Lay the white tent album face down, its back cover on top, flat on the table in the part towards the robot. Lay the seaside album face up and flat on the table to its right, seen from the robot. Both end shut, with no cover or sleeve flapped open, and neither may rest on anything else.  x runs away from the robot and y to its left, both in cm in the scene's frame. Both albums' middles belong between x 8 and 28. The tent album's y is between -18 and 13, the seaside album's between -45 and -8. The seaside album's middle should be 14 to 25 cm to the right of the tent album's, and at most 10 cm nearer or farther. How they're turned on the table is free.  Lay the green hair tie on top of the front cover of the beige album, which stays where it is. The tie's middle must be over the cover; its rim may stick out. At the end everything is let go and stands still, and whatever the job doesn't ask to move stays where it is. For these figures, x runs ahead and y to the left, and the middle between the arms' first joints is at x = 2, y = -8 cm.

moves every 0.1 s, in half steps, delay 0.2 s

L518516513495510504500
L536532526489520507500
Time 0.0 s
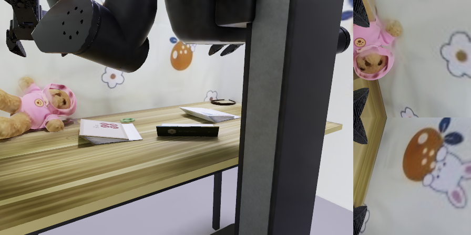C514 R538505536436556552564503576093e594495432 L400503446475557578595499531093e474495352

L552548533483530509491
L557552536480536509491
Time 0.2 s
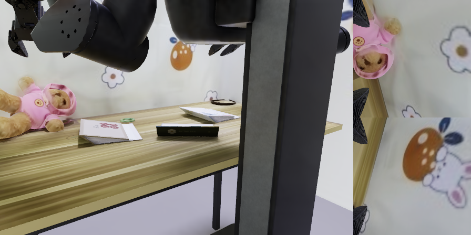C514 R538505536436556552564503576093e594495432 L402504448477558578596502527093e473494351

L562560537477540512487
L563562540474544512491
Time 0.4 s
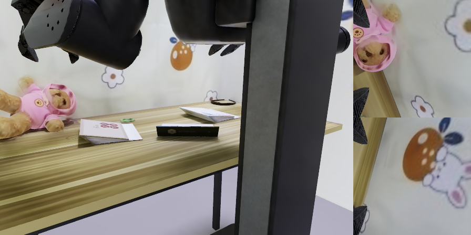C514 R538505536436556552564503576093e594495432 L409510452486563576599508512088e468492347

L564560538474548512490e397468490
L558554535474548512493
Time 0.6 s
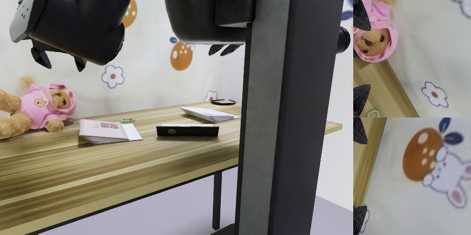C514 R538505536436556552564503576093e594495432 L415517456494570571599513497080e460489344

L553554529474548512491
L551552528475548511493
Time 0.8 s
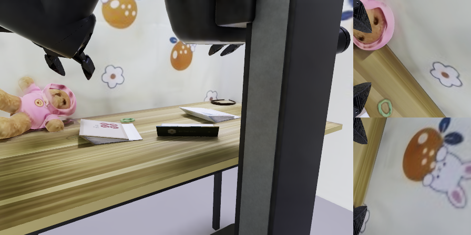C514 R538505536436556552564503576093e594495432 L420521459500574567597515483077e453487344

L545548527475546511490
L543544526474546512493
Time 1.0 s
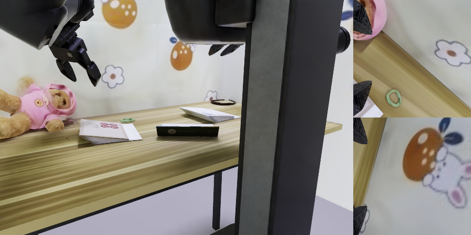C514 R538505536436556552564503576093e594495432 L425526462508580560592516465072e442483347

L544542524474546512492
L544540524474546512494
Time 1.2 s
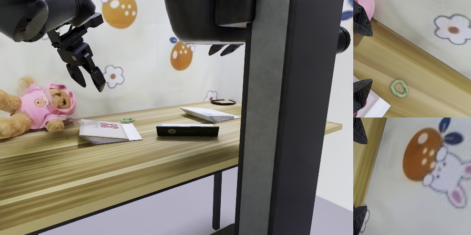C514 R538505536436556552564503576093e594495432 L431532465515587548583515446066e431479354

L544534524474546512500
L546530525474546512500
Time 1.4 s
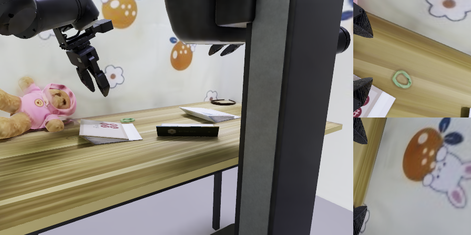C514 R538505536436556552564503576093e594495432 L436536467519591537572513432062e425477362

L543522526477540512500
L543516526478536510500
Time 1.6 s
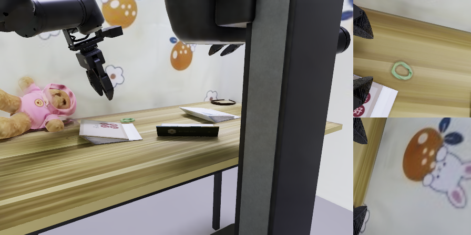C514 R538505536436556552564503576093e594495432 L439538468519594528563510423061e422476369

L538508522482530510500
L533502522485524510500
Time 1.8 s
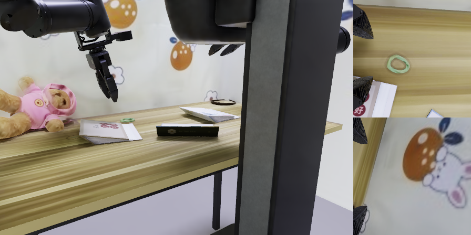C514 R538505536436556552564503576093e594495432 L445541471519597514548503413060e420475381

L521502512492512505500
L505500508
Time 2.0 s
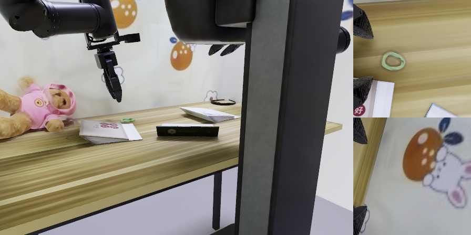C514 R538505536436556552564503576093e594495432 L448541472516598507541500409060e420474387

hold
hold
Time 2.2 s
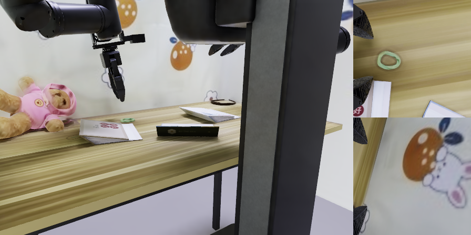C514 R538505536436556552564503576093e594495432 L449541473516598506539500408060e420474390

L505522499499502502500
L512542500499504502500
L525560496497506501500
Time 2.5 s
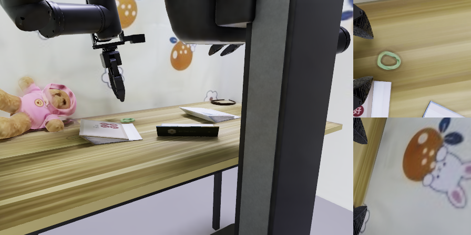C514 R538505536436556552564503576093e594495432 L448542474515599507539500408060e421474390

L525566496496506502500
L521558496
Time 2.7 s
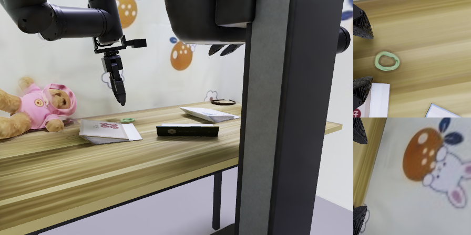C514 R538505536436556552564503576093e594495432 L450548474515599506538500407060e422476390

L515546498
L510534499
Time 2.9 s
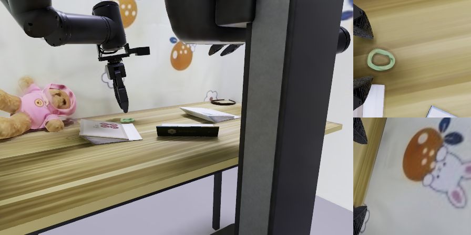C514 R538505536436556552564503576093e594495432 L452554474514599505536499407060e424478391

L508526498
L505516499
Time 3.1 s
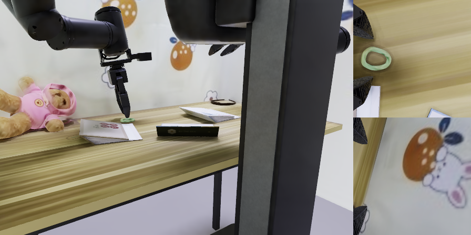C514 R538505536436556552564503576093e594495432 L453557474514599505536499407060e426479391

L505506499
L505502499500502500468
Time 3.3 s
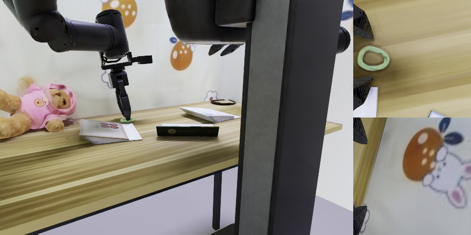C514 R538505536436556552564503576093e594495432 L453559474514599505536499407060e426480391

L504502498500502500468
L503500499500502500476
